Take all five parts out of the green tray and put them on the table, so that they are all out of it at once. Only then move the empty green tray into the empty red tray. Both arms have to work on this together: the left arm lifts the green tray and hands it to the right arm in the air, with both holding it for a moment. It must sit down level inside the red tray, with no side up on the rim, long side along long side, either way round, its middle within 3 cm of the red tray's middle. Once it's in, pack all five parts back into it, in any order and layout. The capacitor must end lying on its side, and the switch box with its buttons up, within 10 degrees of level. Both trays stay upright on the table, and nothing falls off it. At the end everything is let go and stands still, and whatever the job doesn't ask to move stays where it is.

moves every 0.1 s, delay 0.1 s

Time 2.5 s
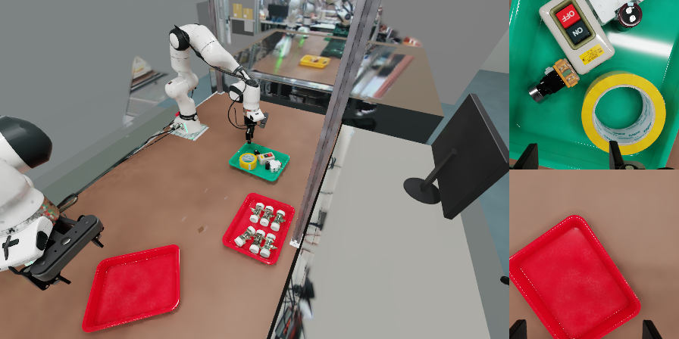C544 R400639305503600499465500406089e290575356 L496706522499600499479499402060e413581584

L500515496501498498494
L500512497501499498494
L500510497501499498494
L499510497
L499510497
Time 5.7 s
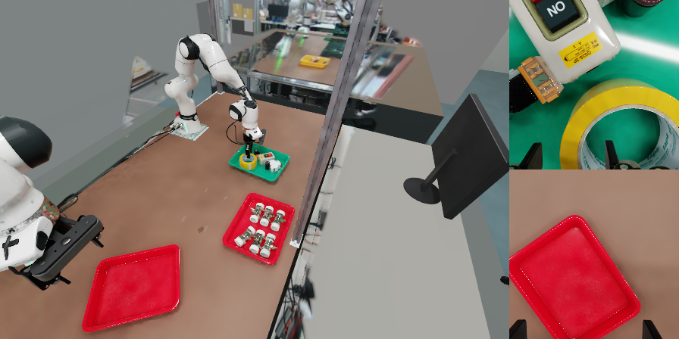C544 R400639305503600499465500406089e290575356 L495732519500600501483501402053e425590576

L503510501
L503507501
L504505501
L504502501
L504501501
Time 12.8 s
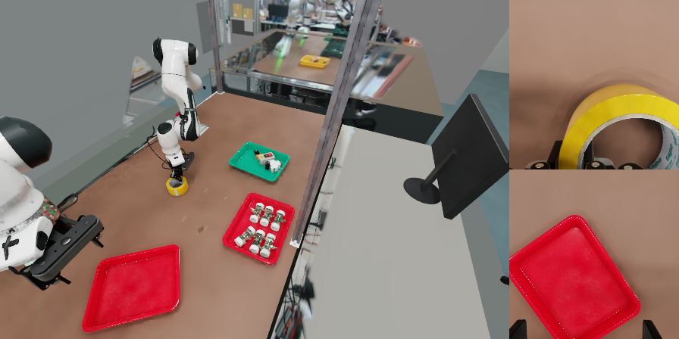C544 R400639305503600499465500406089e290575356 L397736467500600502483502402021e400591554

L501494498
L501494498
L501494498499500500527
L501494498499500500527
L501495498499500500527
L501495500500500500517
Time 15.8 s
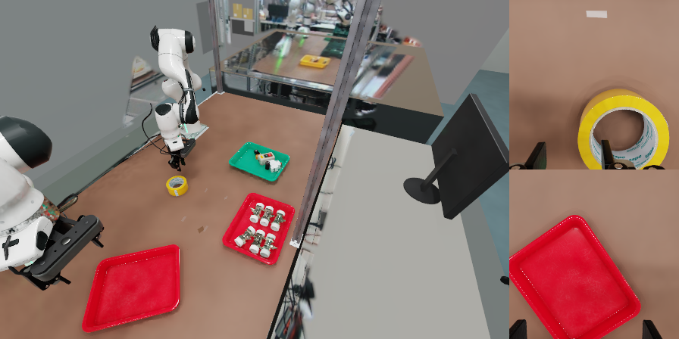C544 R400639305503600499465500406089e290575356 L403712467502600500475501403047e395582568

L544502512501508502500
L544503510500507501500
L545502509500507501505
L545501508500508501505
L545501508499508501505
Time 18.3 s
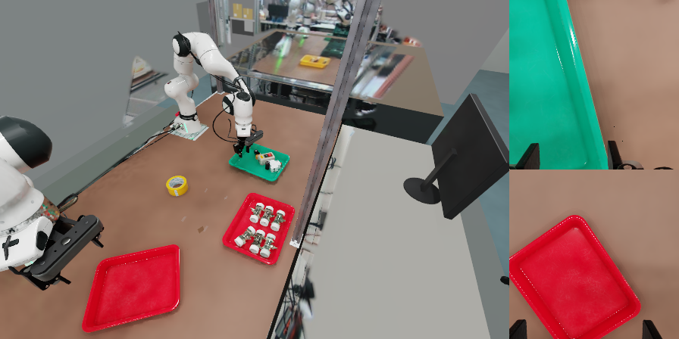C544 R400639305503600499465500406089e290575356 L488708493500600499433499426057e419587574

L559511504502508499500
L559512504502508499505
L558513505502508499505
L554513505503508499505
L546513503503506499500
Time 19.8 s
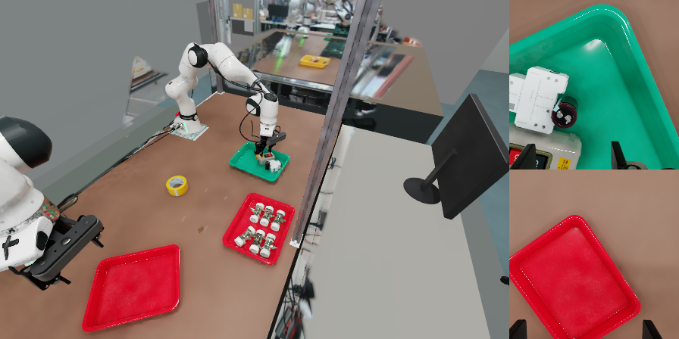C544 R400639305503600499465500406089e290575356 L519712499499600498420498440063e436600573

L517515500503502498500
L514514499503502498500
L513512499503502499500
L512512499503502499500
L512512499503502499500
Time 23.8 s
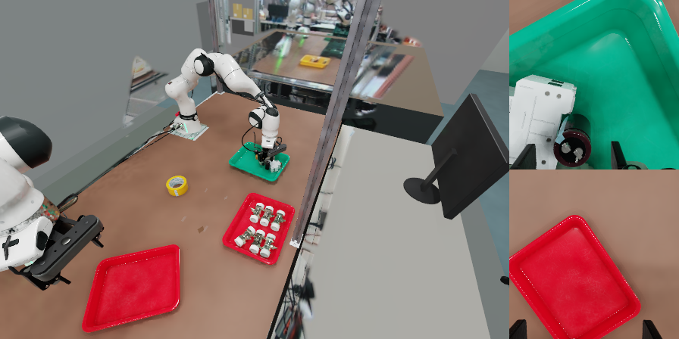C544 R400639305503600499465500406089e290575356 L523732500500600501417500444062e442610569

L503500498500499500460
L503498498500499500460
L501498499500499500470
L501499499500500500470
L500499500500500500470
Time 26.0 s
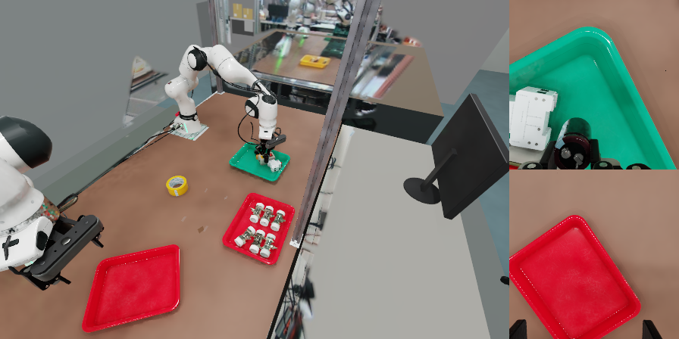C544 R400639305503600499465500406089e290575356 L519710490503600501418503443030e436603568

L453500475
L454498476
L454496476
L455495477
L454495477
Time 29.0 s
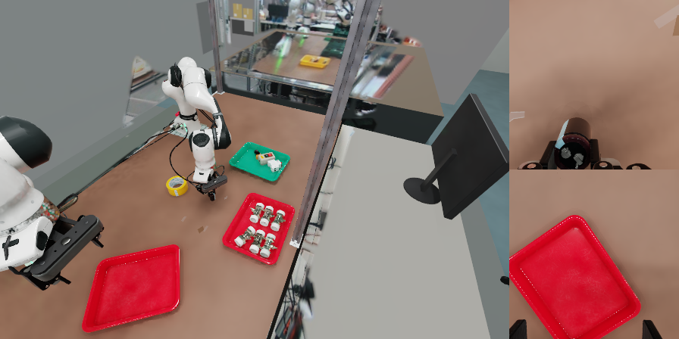C544 R400639305503600499465500406089e290575356 L448725431500600502418501443030e417617539

L498513496
L498512497
L498512497
L498512498
L498513499
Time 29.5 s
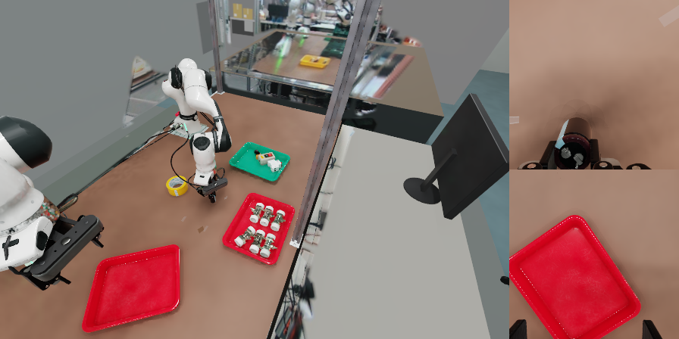C544 R400639305503600499465500406089e290575356 L448728431500600502418501443030e418619538

L498511499
L498508499
L498505499
L497503499
L498502498
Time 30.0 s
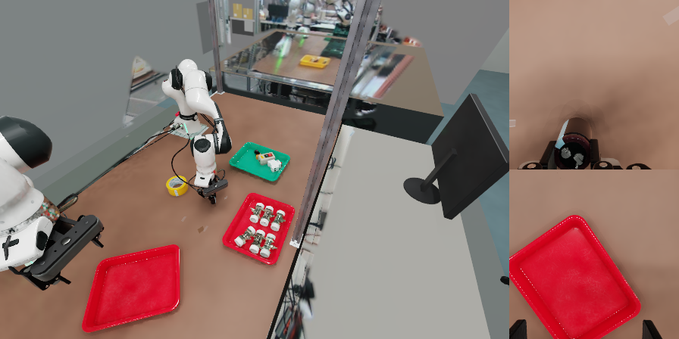C544 R400639305503600499465500406089e290575356 L448731431500600502418501443030e418620538

L497502499
L498502501
L499502502
L499501502
L500500502500499500528
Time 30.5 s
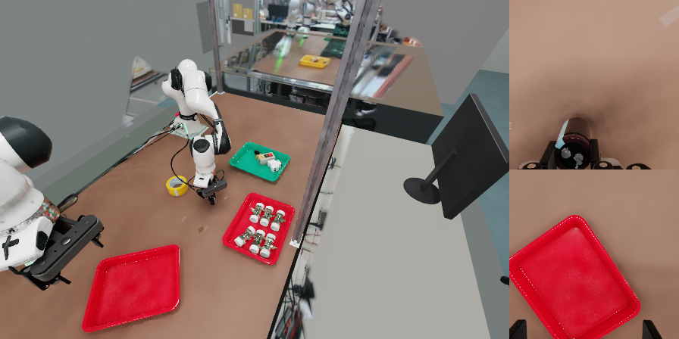C544 R400639305503600499465500406089e290575356 L447732431501600501418501443030e418620537

L500499501500499500528
L500498501500500500528
L500498501500500500520
L500498501500500500507
L500498501
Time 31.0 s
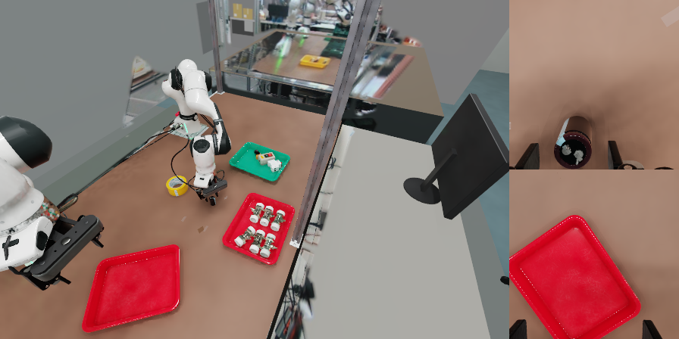C544 R400639305503600499465500406089e290575356 L448732431501600501418501442058e418620537

L500498501
L500498501
L500498501
L500498501
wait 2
L499500502
L499501502
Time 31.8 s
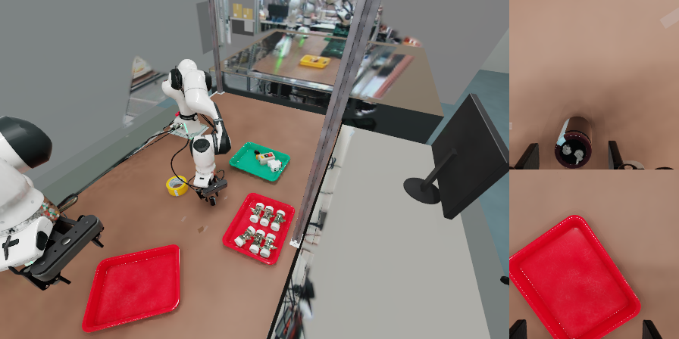C544 R400639305503600499465500406089e290575356 L448732430501600500418501442058e418620537

hold
hold
hold
hold
L500480500
L500460500
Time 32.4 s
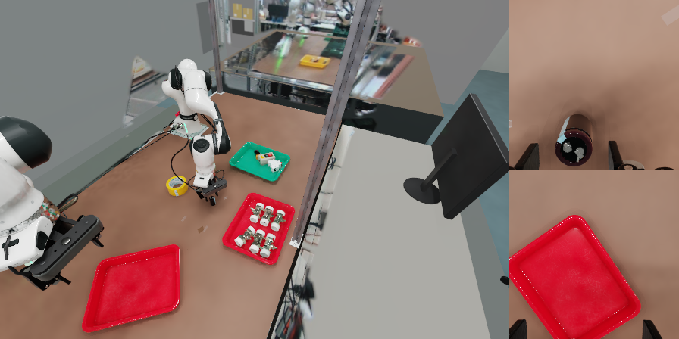C544 R400639305503600499465500406089e290575356 L447732431501600501418501442058e418620538

L503444506500501501500
L505435513500503501500
L510450525500504502500
L514470536501504504500
L515488542501504505500
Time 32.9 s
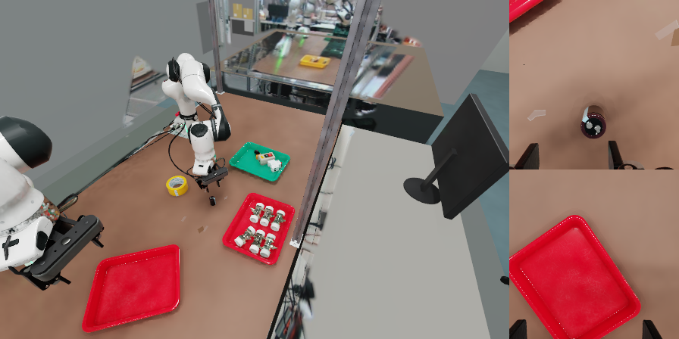C544 R400639305503600499465500406089e290575356 L452713433505600500418504443058e416610543

L516499545501504505500
L516502543499505505500
L514502539498505504500
L514500539498505504500
L514498539498505504500
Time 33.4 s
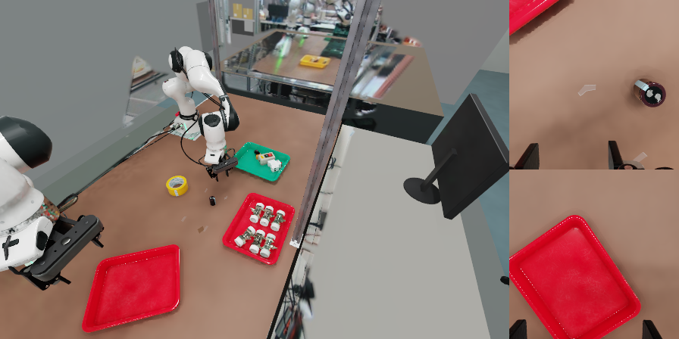C544 R400639305503600499465500406089e290575356 L461712448504600502417504445058e418602551

L514496537498505504500
L515496537498505504500
L515496536498505503500
L515497535498505503500
L516497534497505503500
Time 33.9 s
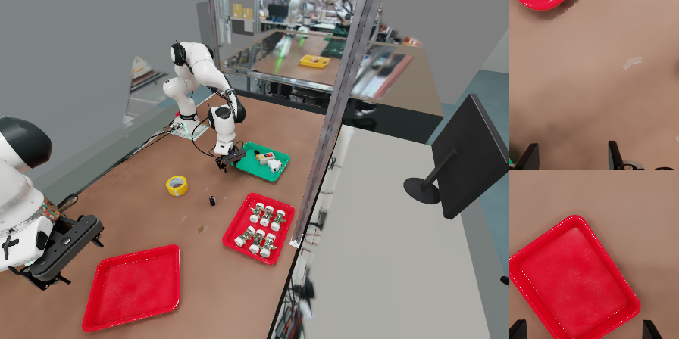C544 R400639305503600499465500406089e290575356 L470712465503600503415504448058e419595560

L517497535497505503500
L517497534497505503500
L518496534497505503500
L518496534497505502500
L519496533497505502500
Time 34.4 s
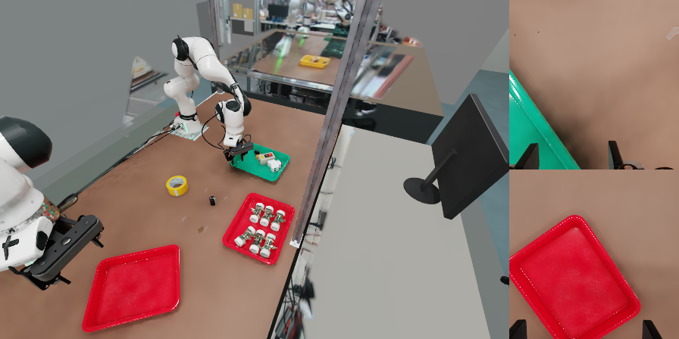C544 R400639305503600499465500406089e290575356 L479712480502600503413503451058e420591568

L519496533498505502500
L520496533498505502500
L520496532497505502500
L521496532497505502500
L522496533497505502500
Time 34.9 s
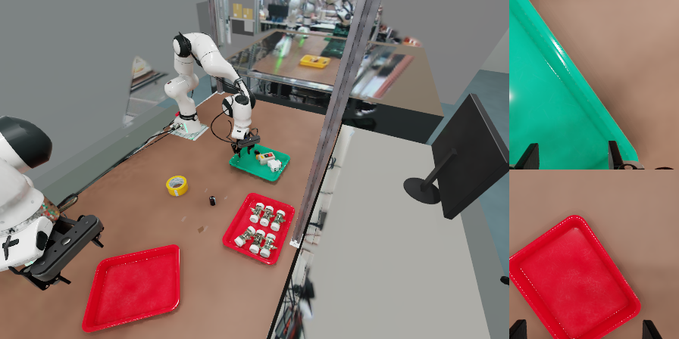C544 R400639305503600499465500406089e290575356 L489712497502600503411503454058e420588574

L522496531497504501500
L522496531497504501500
L522496531497505501500
L522496530497505502500
L522497529497505501500
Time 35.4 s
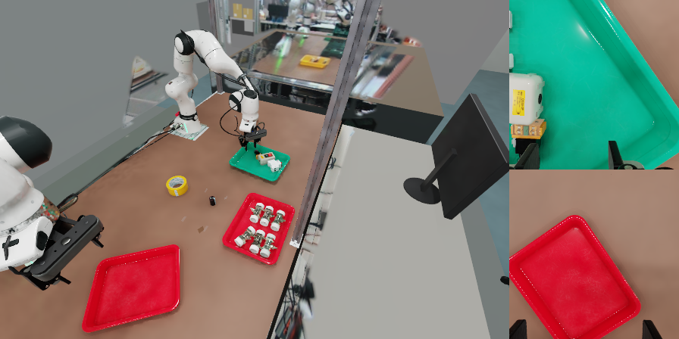C544 R400639305503600499465500406089e290575356 L497712511502600503410503456058e420586579

L521497526497505501500
L518498521497504501500
L514498516496504501500
L511498509496504501500
L508501505497504501500
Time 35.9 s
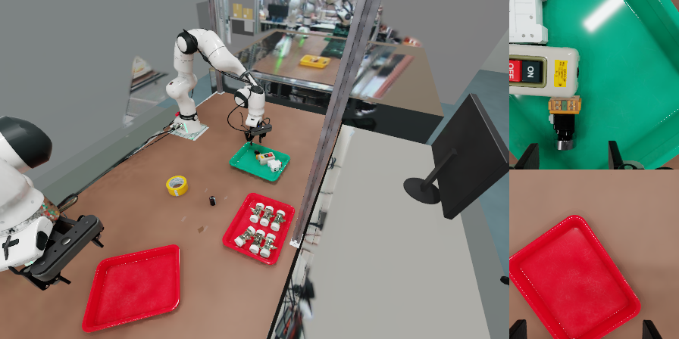C544 R400639305503600499465500406089e290575356 L505713525501600503409502459058e421586583

L506503501497504501500
L505504499497503501500
L505505498497503501500
L506506498497503501500
L507507498497504501500
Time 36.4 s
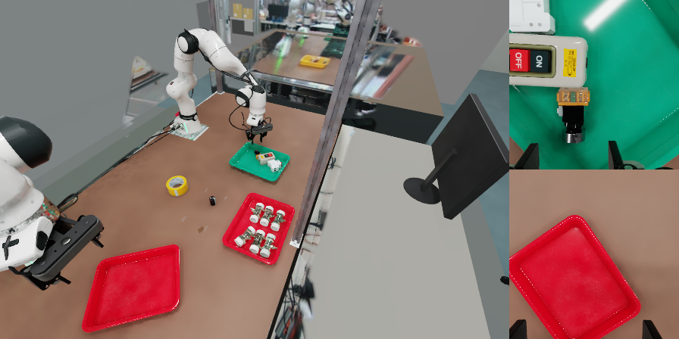C544 R400639305503600499465500406089e290575356 L507714529501600503408502460058e422585584

L508508497497504501500
L507507495497504501500
L507506493497503501500
L506505492497503501500
L506504491497503501500
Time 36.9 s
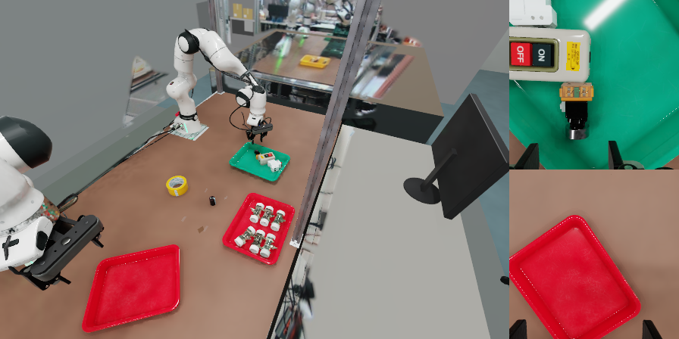C544 R400639305503600499465500406089e290575356 L507715530501600503408502461058e422585585

L507504491497503501500
L507504491497503501500
L506504491497502501500
L505503492
L505502493
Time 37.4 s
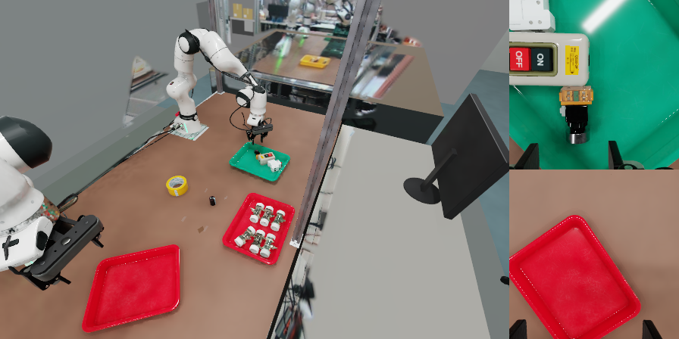C544 R400639305503600499465500406089e290575356 L507716530501600501407502463058e422586585

L503500495
L501499497
hold
L498499500
L498499501
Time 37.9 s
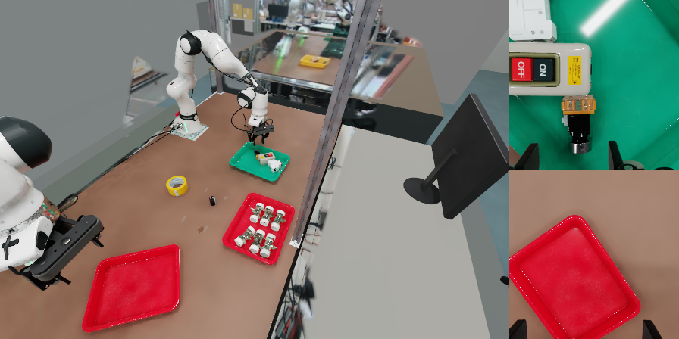C544 R400639305503600499465500406089e290575356 L509716528501600499407501463058e424587584

L498499502
L498499502
L498499502
L498499502
L498499501
L499499501
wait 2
L502513500
L504527499
L505535498501500500500
L507541498
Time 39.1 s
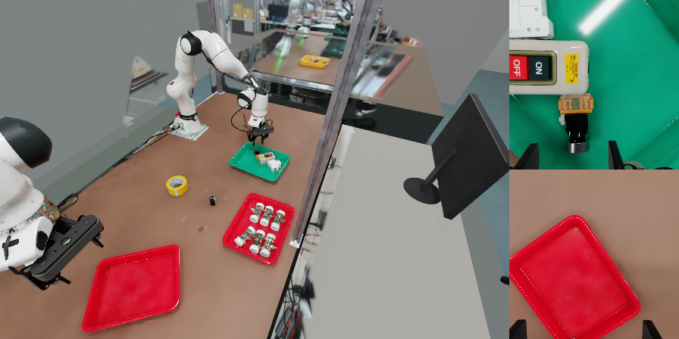C544 R400639305503600499465500406089e290575356 L508718528500600500407499463058e425588584

L508540499
L510535500
L510529501502501497500
L509523501502501497500
L508518501502501497500
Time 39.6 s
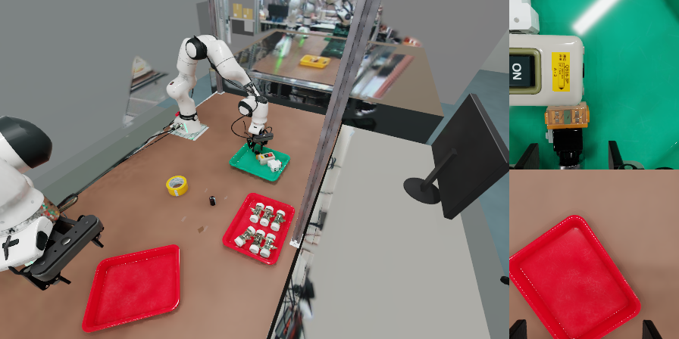C544 R400639305503600499465500406089e290575356 L508730528497600499407497463058e431592582

L508516501502500497500
L508515502502501496500
L508515502502501496500
L507516502502500496500
L506514502502500496500
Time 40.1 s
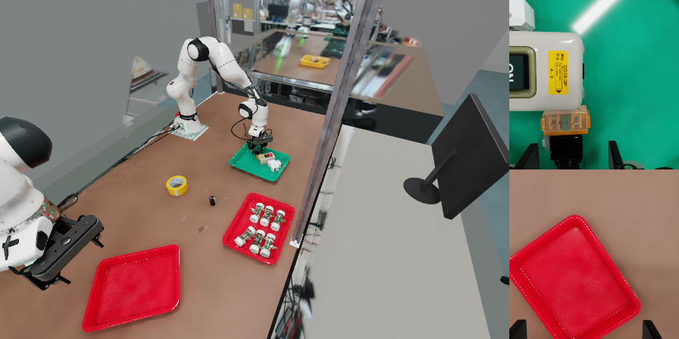C544 R400639305503600499465500406089e290575356 L508734528497600498407497463058e433594581

L506512502502500497500
L506509502503500497500
L506507502503500496500
L506506501503500496500
L506506501502500496500
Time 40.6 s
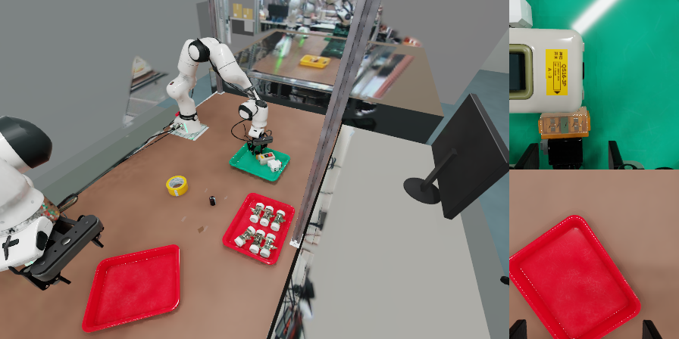C544 R400639305503600499465500406089e290575356 L507736528497600498407497463058e434595581

L504506500502500497500
L503505500501500498460
L501503500501500499460
L501501500500500500460
L501499500500500500461
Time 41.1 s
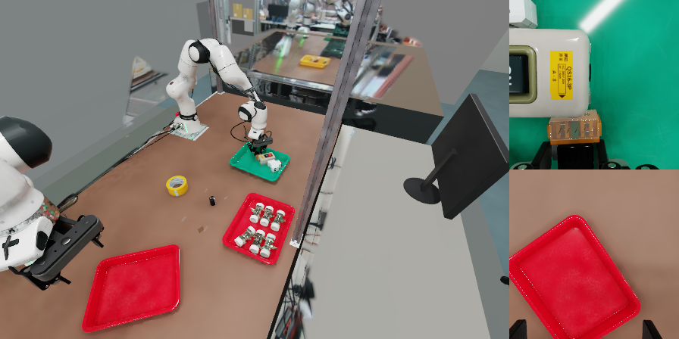C544 R400639305503600499465500406089e290575356 L509738528500600501407500463037e434596580

L501499500500500500466
L501499500500500500466
L501499500500500500466
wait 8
L499480501
L499461501
L493443496500495501490
L485429492500489501490
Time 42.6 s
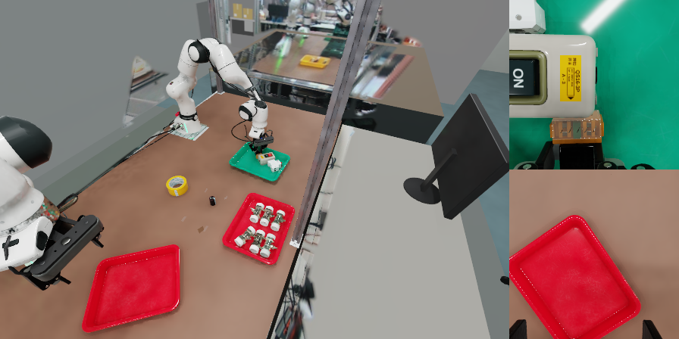C544 R400639305503600499465500406089e290575356 L510734528501600501407501463035e433595580

L472439482499486501490
L462455475498485501490
L456473472498486502490
L451488471498487502490
L451494471498488503490
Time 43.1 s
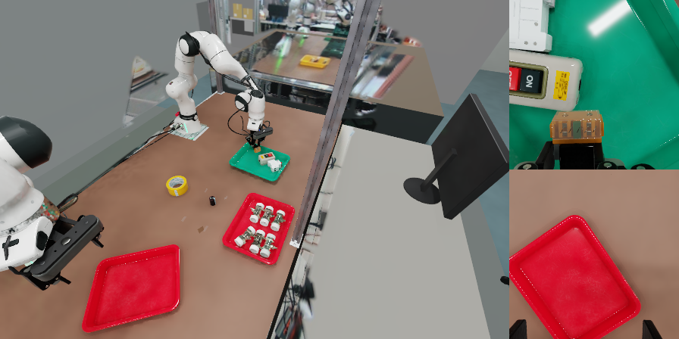C544 R400639305503600499465500406089e290575356 L505717520502600502414503449035e424588581

L453495473498488503490
L454494472498488502490
L454492472498488502490
L455492473498488501490
L454491472498488501490
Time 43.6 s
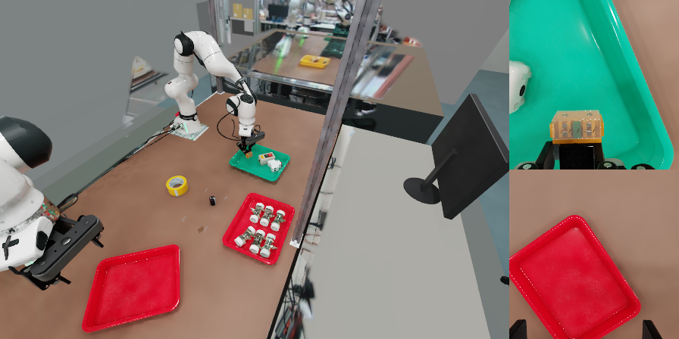C544 R400639305503600499465500406089e290575356 L491717507501600503422503437035e420587577

L454491473498488501490
L456491474498489502490
L456492474498489502490
L456492474498488502490
L457492474498488502490
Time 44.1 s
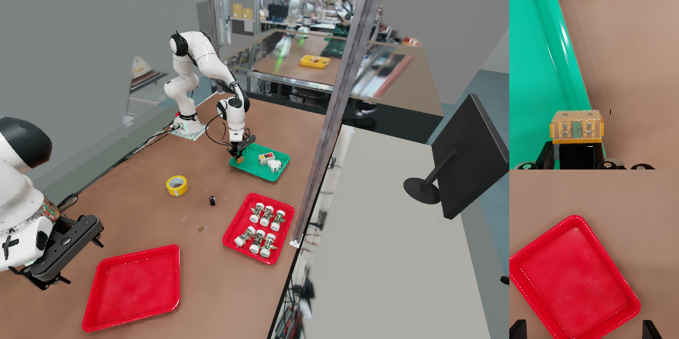C544 R400639305503600499465500406089e290575356 L479717496502600502430503428035e416586574

L456492473498488502490
L456492472498488502490
L458492472498488502490
L459492471498488502490
L460492469499488502490
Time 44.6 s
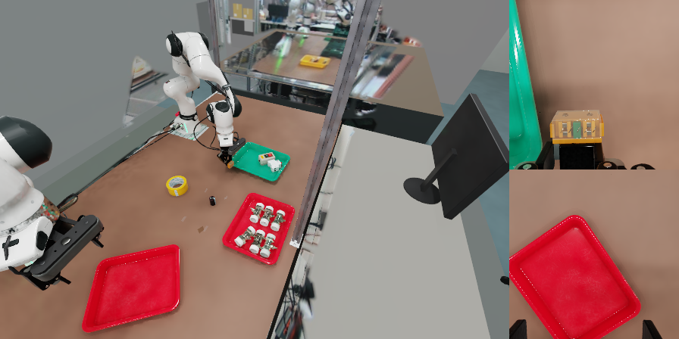C544 R400639305503600499465500406089e290575356 L465717485502600502442503419035e413586570

L461493470499489502490
L461494469499489503490
L461497467499489503490
L463499468500489503490
L462501466500489503490
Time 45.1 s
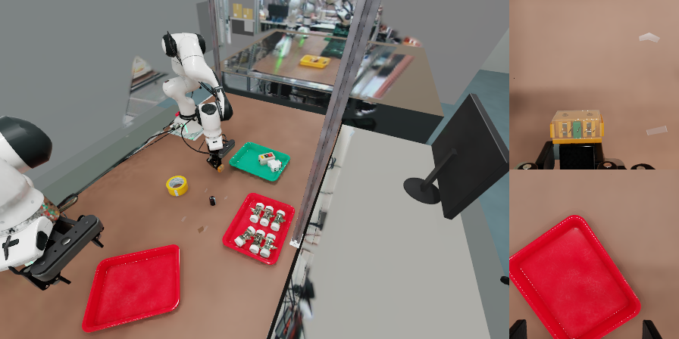C544 R400639305503600499465500406089e290575356 L452714474503600501453502412035e409586567

L462503465500488503490
L463503466500488503490
L466512469500487503490
L469521471500486502490
L473526474501486502490
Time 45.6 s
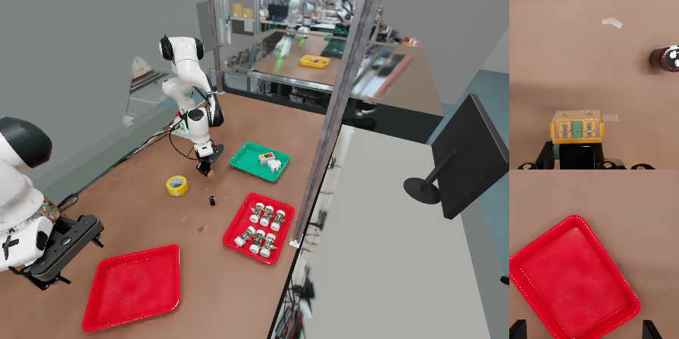C544 R400639305503600499465500406089e290575356 L437715461501600500469501405035e407590560

L482534481500489501490
L492536486500491501490
L498535491499493500490
L501529493499494500490
L501519494499496500490
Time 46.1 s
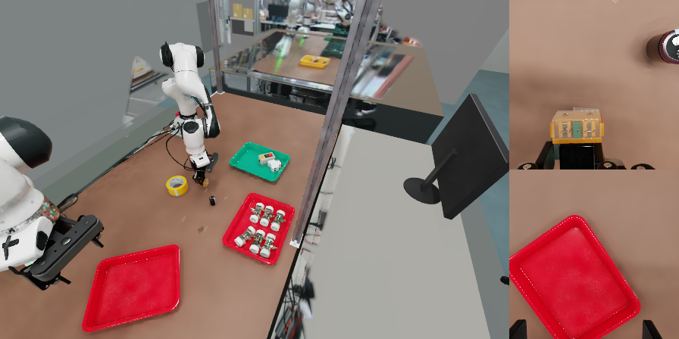C544 R400639305503600499465500406089e290575356 L431728456500600501482501402035e409596552

L500514495
L499511496
L499510497
L499510498
L499510498
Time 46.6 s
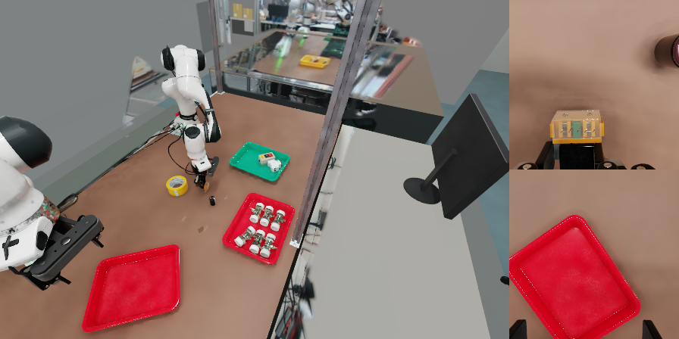C544 R400639305503600499465500406089e290575356 L431733455499600501485501401035e410599550

L499510499
L499511499
L499508499
L499505499
L500502499
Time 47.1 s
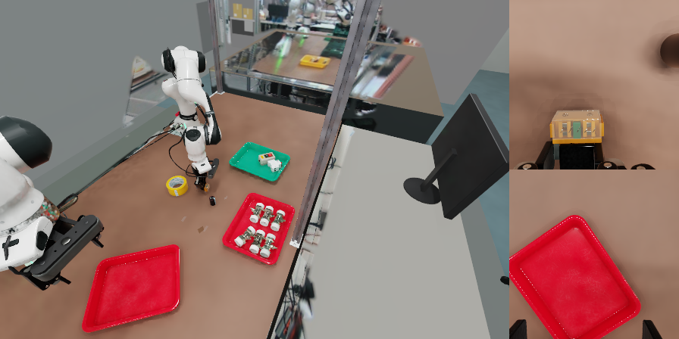C544 R400639305503600499465500406089e290575356 L431737455499600501485501401035e410600548

hold
hold
L499500500500500499528
L499500500500500500528
L499500501500500500528
